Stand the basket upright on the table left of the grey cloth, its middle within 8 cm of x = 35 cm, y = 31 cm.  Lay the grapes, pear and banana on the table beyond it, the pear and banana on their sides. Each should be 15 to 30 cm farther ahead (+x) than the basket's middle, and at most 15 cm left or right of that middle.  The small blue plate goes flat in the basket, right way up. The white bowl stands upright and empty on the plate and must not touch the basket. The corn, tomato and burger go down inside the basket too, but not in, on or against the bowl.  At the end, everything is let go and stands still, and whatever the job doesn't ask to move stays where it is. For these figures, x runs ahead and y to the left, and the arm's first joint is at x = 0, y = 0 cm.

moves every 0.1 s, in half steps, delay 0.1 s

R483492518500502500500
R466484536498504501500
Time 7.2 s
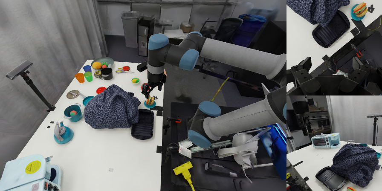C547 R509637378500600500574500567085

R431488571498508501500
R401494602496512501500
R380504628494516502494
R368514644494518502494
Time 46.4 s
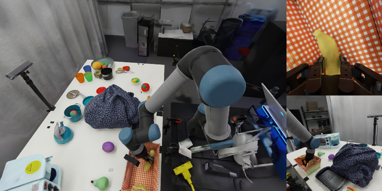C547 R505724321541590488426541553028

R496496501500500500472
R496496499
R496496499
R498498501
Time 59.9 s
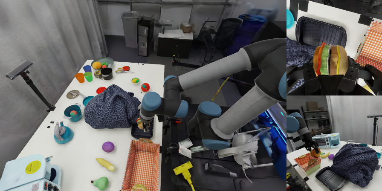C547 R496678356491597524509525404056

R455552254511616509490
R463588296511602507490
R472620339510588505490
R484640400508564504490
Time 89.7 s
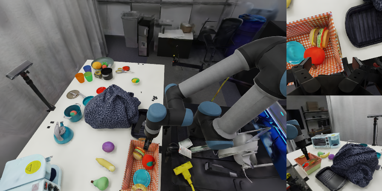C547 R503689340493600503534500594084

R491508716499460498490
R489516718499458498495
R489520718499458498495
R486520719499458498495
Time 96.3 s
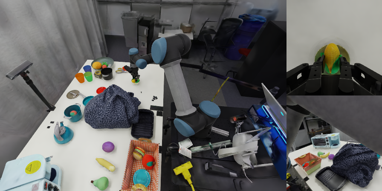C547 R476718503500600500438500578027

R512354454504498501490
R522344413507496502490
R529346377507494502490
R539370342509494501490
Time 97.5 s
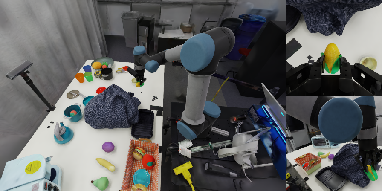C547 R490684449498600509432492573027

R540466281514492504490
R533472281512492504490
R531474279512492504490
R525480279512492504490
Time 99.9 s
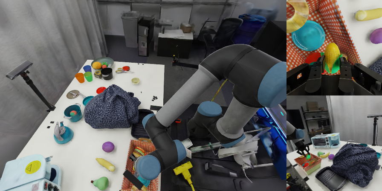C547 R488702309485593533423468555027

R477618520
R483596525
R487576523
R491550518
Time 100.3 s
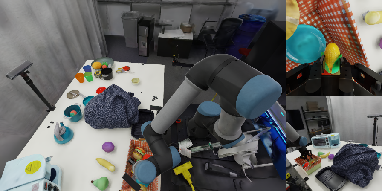C547 R486714310484593533423468555027

R493530511
R496516508
R497508503
R497502503
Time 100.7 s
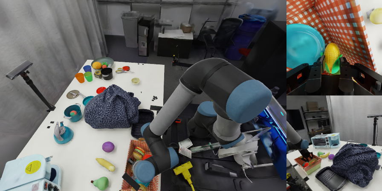C547 R485719312484593533423468555027

hold
hold
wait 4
R499498498500498500517
R499498498500498500517
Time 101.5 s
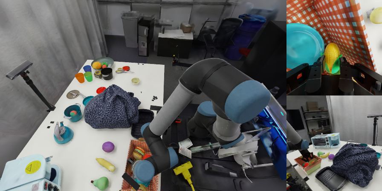C547 R485720312484593533423468555027

R501498497500498500517
R501496497500500500517
R505470490500500500514
R509442482
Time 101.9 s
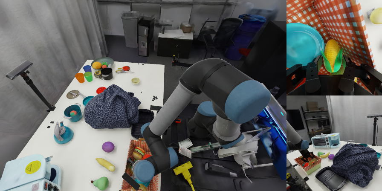C547 R485719312484593533422468554044

R515396495497502499500
R521358508497504497500
R523344551492506496500
R523342589491510492500
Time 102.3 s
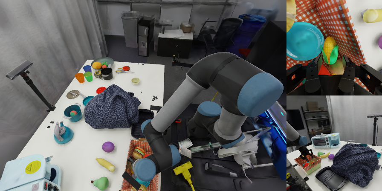C547 R487707312485594532423469555044

R518360633489512491500
R517378663486514490500
R514402683486514490500
R512418696484514490500
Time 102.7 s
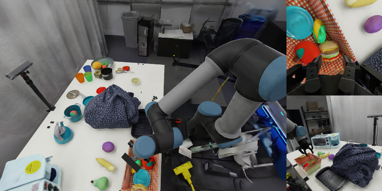C547 R488690328490595528424475560044

R510430703484514490495
R509436707484514490495
R507442708484514490494
R508444710484514490490
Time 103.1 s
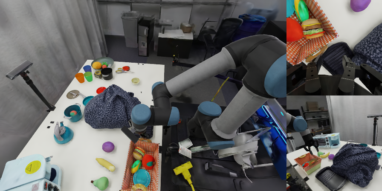C547 R489682350495597523427481565042

R506448711484516490500
R504450711484516490500
R500456713483516493500
R498460713483516493500
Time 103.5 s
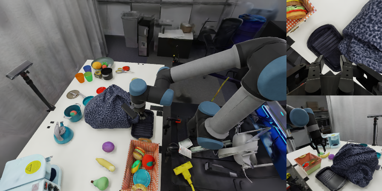C547 R489675378501599516431489571034

R495468716483516493500
R491474718483516493500
R489482718483516493500
R486490719483516493500
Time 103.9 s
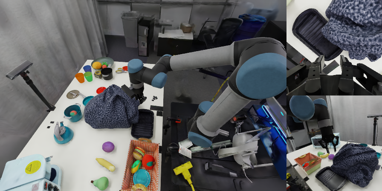C547 R488671404505599509435496576034

R483500718483516493500
R481506719481516494500
R477516718481516494500
R474522717481516494500
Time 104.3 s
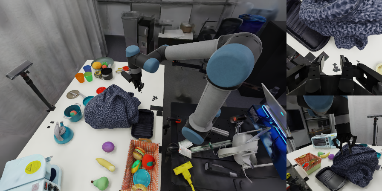C547 R486670430508600502441503580034

R472530716481516494500
R469538714481516494500
R467544713481516494494
R465548714482516495494
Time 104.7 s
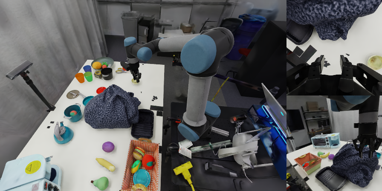C547 R482673452510599495445510583034

R464550712482516495493
R464552712482518495490
R464556712482518495500
R465560709482518495500
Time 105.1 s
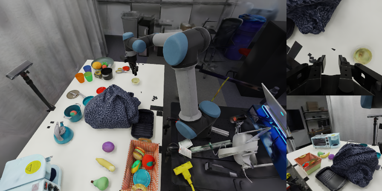C547 R478678478512598487451517586028

R468570704482516495500
R468580698482516497500
R474596673482516497500
R480608650485514499500
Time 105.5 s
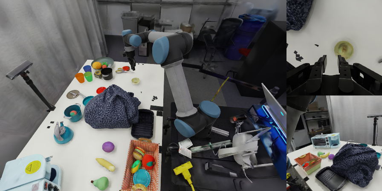C547 R473686505512597478458525587024

R488614605489512497500
R495616569491508499500
R501600535493506498500
R504584513
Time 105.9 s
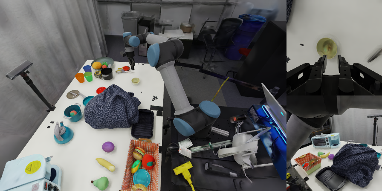C547 R471698517512596473462529588024

R505558503
R504540501
R504526499
R502518499
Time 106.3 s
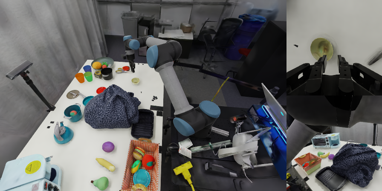C547 R472704518512595473463530588024

R502514499
R502512499
R502512499
R502508499
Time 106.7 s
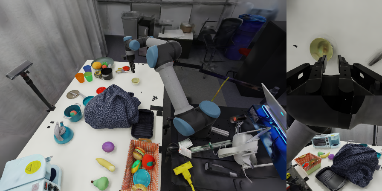C547 R472705518512595472463530588024

R502506499
hold
hold
hold
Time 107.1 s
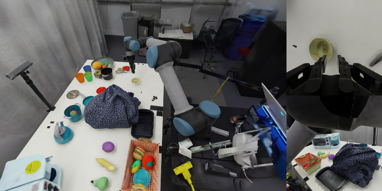C547 R472706518512595472463531588024

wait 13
R500516494
R503536489
R506558481
R507576477
R508578474
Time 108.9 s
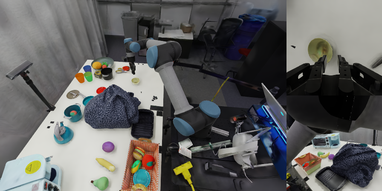C547 R473711517512595472463531588024

R506576475
R506566479
R505556482
R504542486
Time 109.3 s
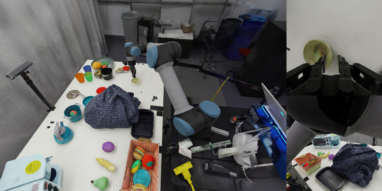C547 R474718514512595472463530588024

R503530489
R502522493
R500516494
R499514496500500500476
